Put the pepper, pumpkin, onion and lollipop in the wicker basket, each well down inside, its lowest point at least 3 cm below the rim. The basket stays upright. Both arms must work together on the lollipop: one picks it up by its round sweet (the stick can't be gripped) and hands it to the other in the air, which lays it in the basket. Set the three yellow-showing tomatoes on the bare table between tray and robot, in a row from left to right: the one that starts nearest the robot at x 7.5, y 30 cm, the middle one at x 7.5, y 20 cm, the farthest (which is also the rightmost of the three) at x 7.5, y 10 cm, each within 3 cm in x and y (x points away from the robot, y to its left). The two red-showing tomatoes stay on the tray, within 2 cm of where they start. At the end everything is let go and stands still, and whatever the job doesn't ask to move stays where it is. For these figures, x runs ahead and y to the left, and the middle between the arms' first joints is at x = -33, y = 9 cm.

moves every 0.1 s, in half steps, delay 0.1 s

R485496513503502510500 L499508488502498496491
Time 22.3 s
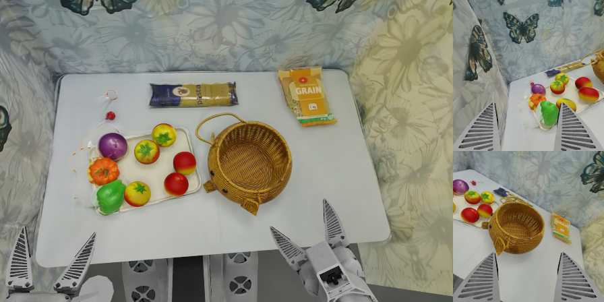C569 R557656276491566575584465541119e624620169 L430660266494535593596529495119e398608112

R469490527506502521500 L498518476507496491491
R437478553510504541500 L493530461509494487483
R411470573513506557500e474546478 L492534455511494485489
R393466577511502559500e487528511 L490538449512492481481e545490464
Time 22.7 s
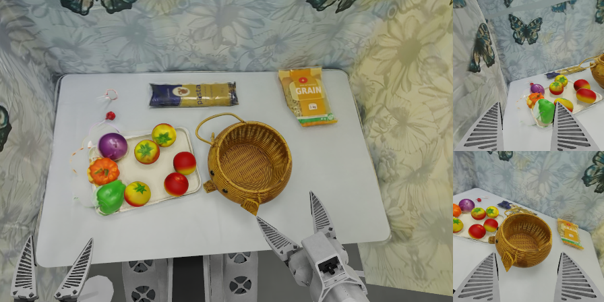C569 R549655281481562577589477540119e621625167 L431663262494531595597523498102e400605110

R384474568503498553500 L493540447512492481487e551502464
R380478558498490540495 L487540445514490481479
R377478551495484532495 L489540443516490479485
R390482539492482523500 L492530455513494485487
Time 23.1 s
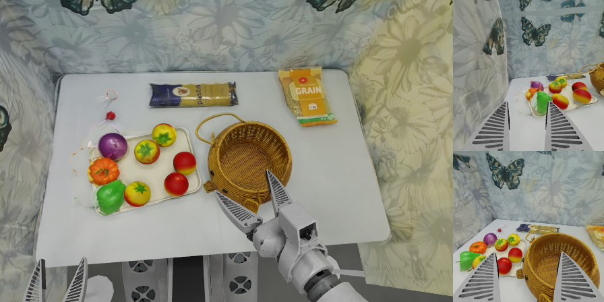C569 R525652293459549577590511541116e620628174 L430671252493523597599509505074e408604104

R407480534495484514500 L492518471509496491495
R425484528497486510500e502466595 L497508488505498494500
R441476529499488506500e485512575 L498502496
R433468530499486510500
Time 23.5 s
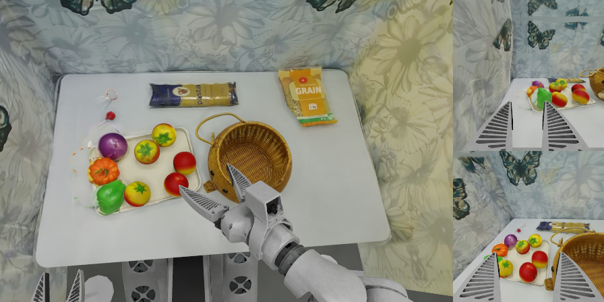C569 R503655296443550565582529550114e623620197 L429676245492518598600501508060e411607103

R429462534499486510500
R403472530495482514500e418592585
R379480530491478515500e395592597
R363500526486480505494 Le510502495
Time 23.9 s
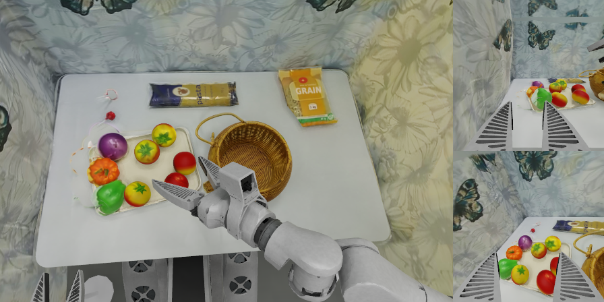C569 R486655300432549554573538557114e611632212 L429676245492518598600501508060e411607103

R359510528484482495494 Le510502495
R366520522488484481500
R378536519489488469500
R396538513491492463500
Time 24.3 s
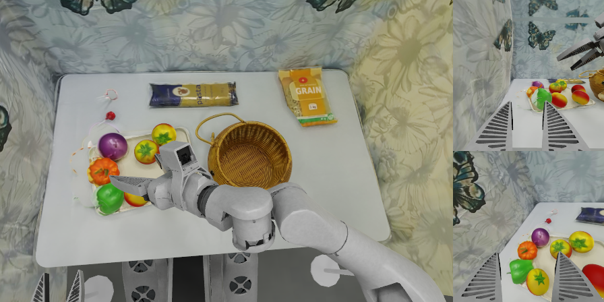C569 R460664303433563539571539559108e585639235 L429676245491517598600500509060e412607102

R415536511493496461500
R433532506495496465500e410400586
R448522516497500470500
R459510531498502472500
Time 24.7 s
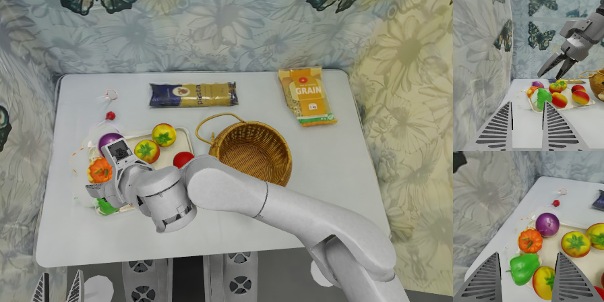C569 R445678302451582530577523560108e561627252 L429676245491517598600500509060e412607102

R456516520498502472500
R463512513500500478495e412424520
R469506509499500484495
R481498508501500492500
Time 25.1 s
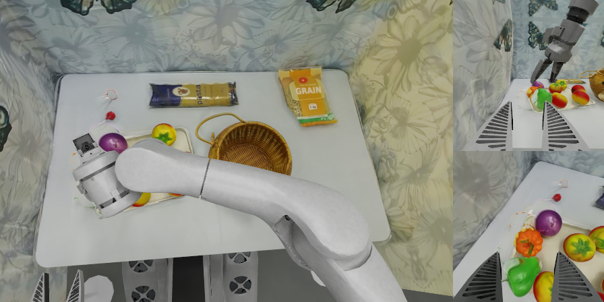C569 R440683304467590528580511559106e546612259 L429676245491517598600500509060e412607102

R490498499
hold
hold
hold
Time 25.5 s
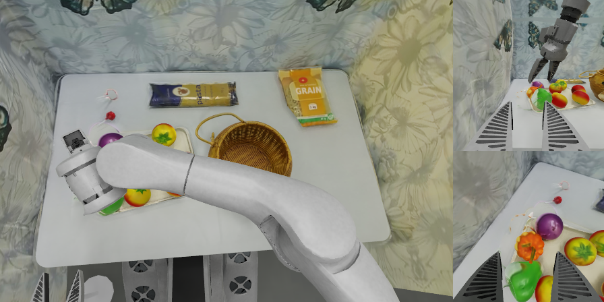C569 R437683305470591529581509558103e540609259 L429676245491517598600500509060e412607102

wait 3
R495518506
R491536513
R486560523
R480576526e461508485
R480570518e461504485
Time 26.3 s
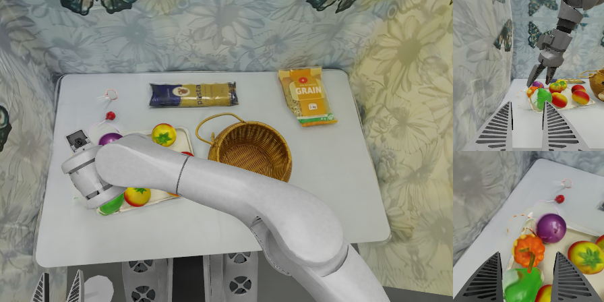C569 R435689308469591529581509559103e537610257 L429676245491517598600500509060e412607102

R480544524
R484528519
R489522509
R496512504500500500489
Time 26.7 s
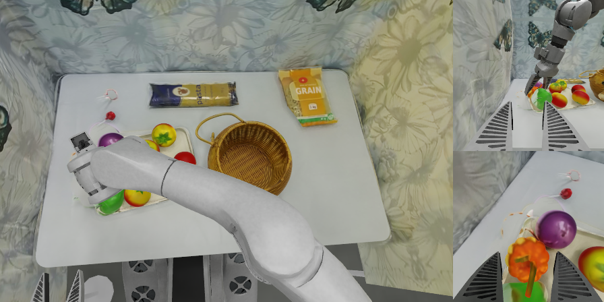C569 R432700312470591528581509559103e530611255 L429676245491517598600500509060e412607102

R500506500500500498489
R502504500502500498465
R502504500502500500470
R502504502500500500485
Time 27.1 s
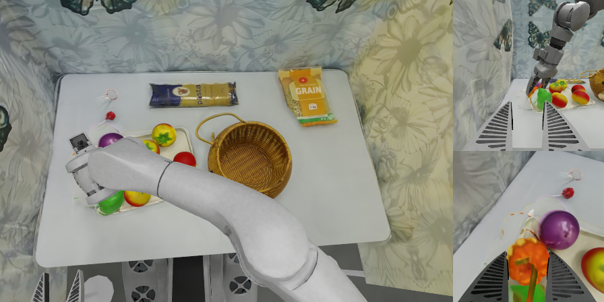C569 R431702311470591528580509559077e529612254 L429676245491517598600500509060e412607102

R504504504500502500485
R500502500500500500485
hold
hold
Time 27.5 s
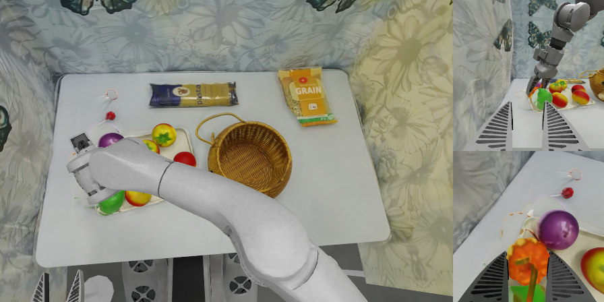C569 R431702312470591528581509559077e529612254 L429676245491517598600500509060e412607102

R502480498
R504458496
R513408493
R523370494502502500490
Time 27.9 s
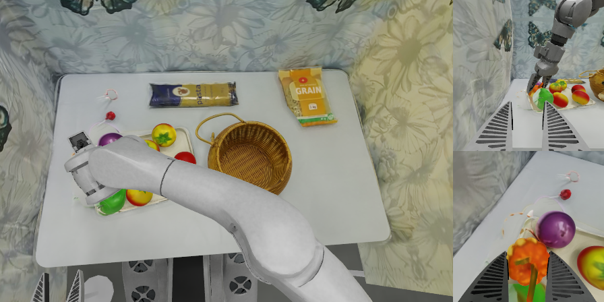C569 R432697311470591528581508558077e532610256 L429676245491517598600500509060e412607102

R568374508502506498490
R603396517502510498490
R634426530504514498490
R644442535504516500490e641424520
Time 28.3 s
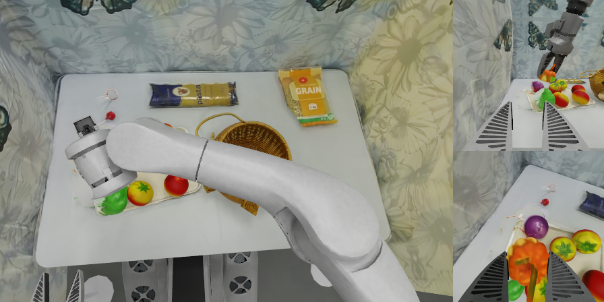C569 R448676310473592529583507555077e547601262 L429676245491517598600500509060e412607102

R653448538504518498490e636426504
R647440539504518498490
R649450535502518498490
R654458532502518498490
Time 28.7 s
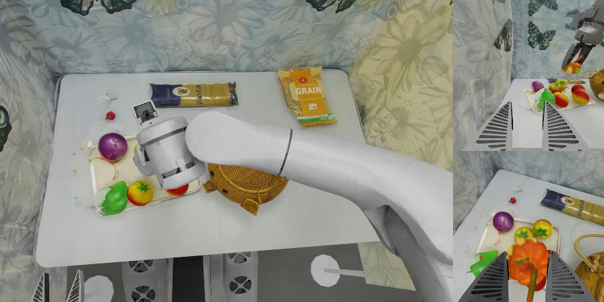C569 R477667316478592534589504545077e573589262 L429676245491517598600500509060e412607102

R654466528502518498490e608464457
R654472528502516498490
R650480527502516498490
R652490527502516498490
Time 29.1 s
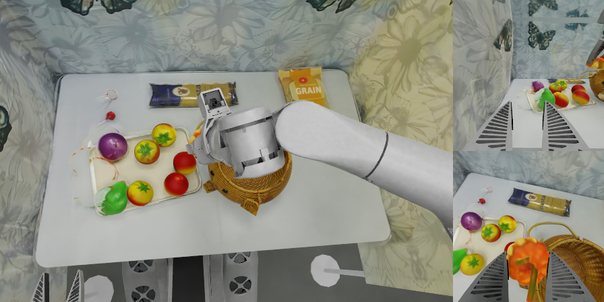C569 R509663321485592537594502535077e594585254 L429676245491517598600500509060e412607102

R628524525502514498490
R608554526502512498490
R557588513498506500490
R519602510e502532496
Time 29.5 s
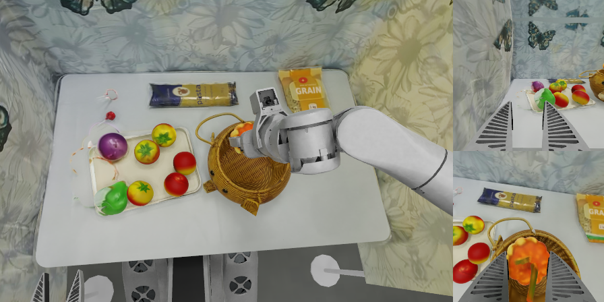C569 R532669327489591540596499527077e605588245 L429676245492517598600500509060e412607102

R499598512e492530505
R492580517
R493572515
R493564513
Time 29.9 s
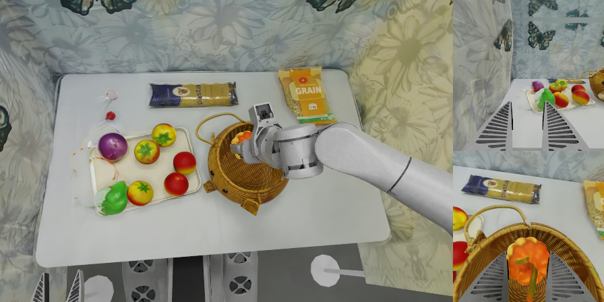C569 R534688330490591539596500526077e604595245 L429676245492517598600500509060e412607102

R493548513
R493540511
R495526510
R495516506
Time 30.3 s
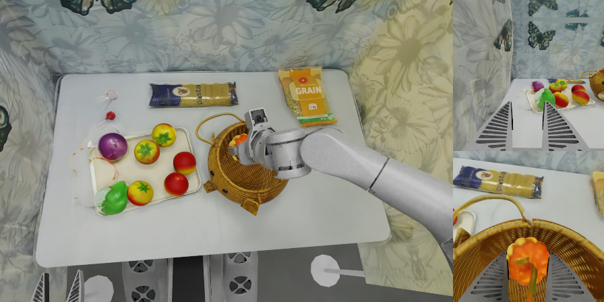C569 R533696332490591539597500526077e602598247 L429676245492517598600500509060e412607102

R497506506500500500519
R498502504500500500519
R498500502500500500514
hold
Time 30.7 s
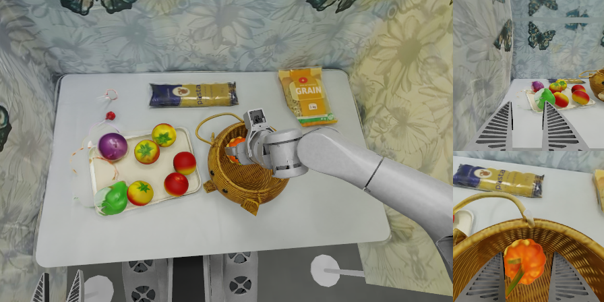C569 R532698333490592539597500526093e601599247 L429676245492517598600500509060e412607102

hold
hold
R502482496
R503464488502502502500
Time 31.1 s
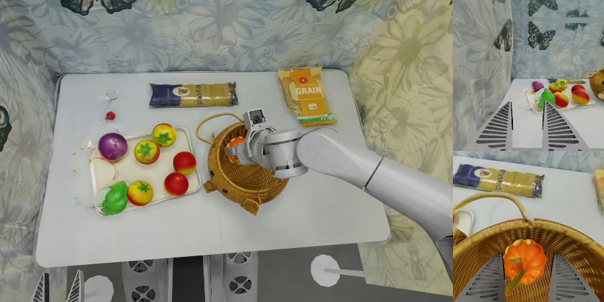C569 R532699333490592539597500526094e600599248 L429676245492517598600500509060e412607102

R506416476
R507378470
R492356471504490498500
R481354466504482496500
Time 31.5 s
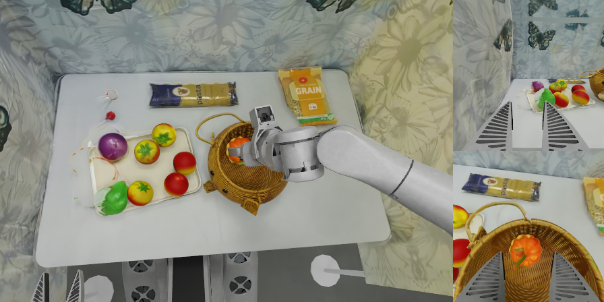C569 R534682326490592538597500526094e605593245 L429676245492517598600500509060e412607102

R433394460507454491500
R393436457511430485500
R374474449512420483500
R374492451510420483500
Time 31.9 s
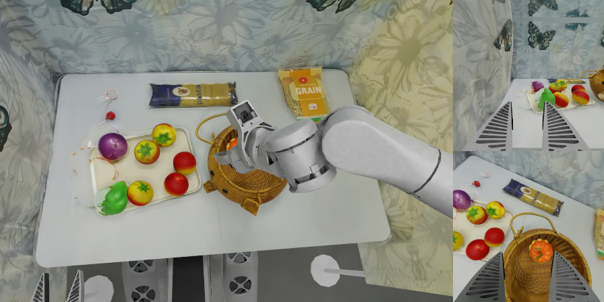C569 R522666319484591539585493552094e603584247 L429676245492517598600500509060e412607102

R386506450508430483505
R400514453505438484505
R413516458505444486500
R423518461503450488500
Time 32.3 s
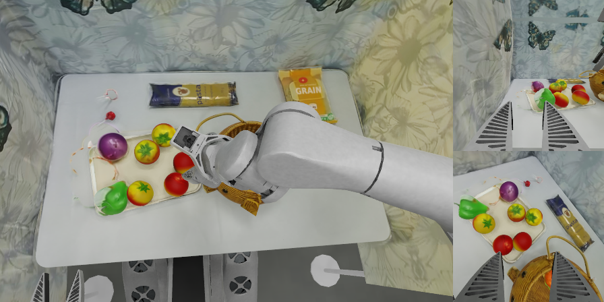C569 R497666311475591534543478588097e589583256 L429676245492517598600500509060e412607102

R427518463503454488500
R431516464503456490500
R429518464503456490500e455466514
R425516465505454490500e451456512
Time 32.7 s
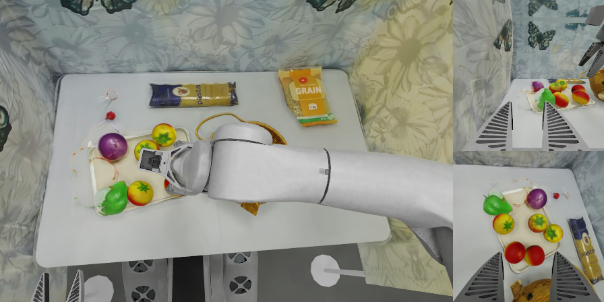C569 R484671304473592528510474596097e579583261 L429676245492517598600500509060e412607102

R406502474509446491500
R400510467509440489500
R389516458509432487505
R382520453509426485505
